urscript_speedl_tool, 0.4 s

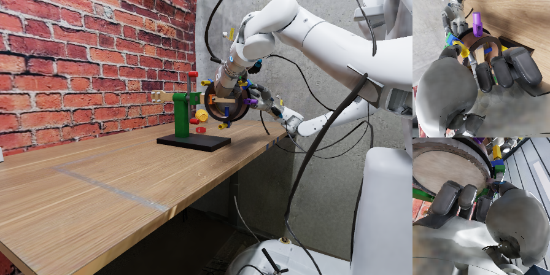R 167 -8 918, -48 -22 -85, 84 15 -52, 0, tips -52 -161 220, -56 -165 222, -30 -140 134, -6 -137 139, 10 -146 127. L 118 -7 817, 65 29 70, -67 64 37, 15, tips -56 158 215, -55 183 217, -28 153 120, -7 157 116, 12 161 110. Camera 242, 0 22 98, 100 0 0

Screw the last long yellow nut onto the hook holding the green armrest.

speedl(in_tool([0.000, 0.000, 0.000, 0.00, 0.00, 0.00]), a=5) # right
rq_move(255) # right
set_thumb([0.000, 0.000, 0.000]) # right
set_index([0.000, 0.000, 0.000]) # right
set_middle([0.000, 0.000, 0.000]) # right
set_ring([0.000, 0.000, 0.000]) # right
set_little([0.000, 0.000, 0.000]) # right
speedl(in_tool([0.003, 0.001, 0.003, 0.03, -0.01, -0.07]), a=5) # left
rq_move(255) # left
set_thumb([0.000, 0.000, 0.000]) # left
set_index([0.000, 0.000, 0.000]) # left
set_middle([0.000, 0.000, 0.000]) # left
set_ring([0.000, 0.000, 0.000]) # left
set_little([0.000, 0.000, 0.000]) # left
